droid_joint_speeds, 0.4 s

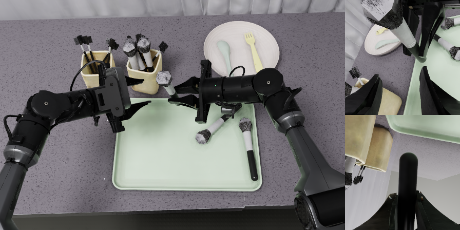R joints 13 116 -103 66 63 80, 437 2 152, 19 88 -44, -97 11 -21, 17. L joints -8 95 -84 -60 51 112, 421 83 191, 49 -74 -47, -83 -21 -52, 45. Camera 8 -2 857, 47 1 -88, 1 -100 -1

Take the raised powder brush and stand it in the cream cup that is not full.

[0.00, 0.01, -0.01, 0.00, 0.00, 0.00, 1.00, 0.10, 0.01, 0.20, -0.71, 0.32, -0.09, 0.54]
